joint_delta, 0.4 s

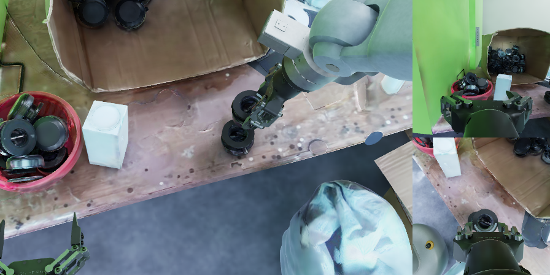R joints 53 59 -119 88 98 -21 -15, 556 -151 93, 21 31 -93, 82 -58 -1, 60. L joints 97 -82 -35 -128 -9 14 6, 425 215 154, 96 -12 -24, -12 -99 1, 103. Camera 99 39 953, 44 -11 -89, -23 -97 0

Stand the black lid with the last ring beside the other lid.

R462480476456464544472485
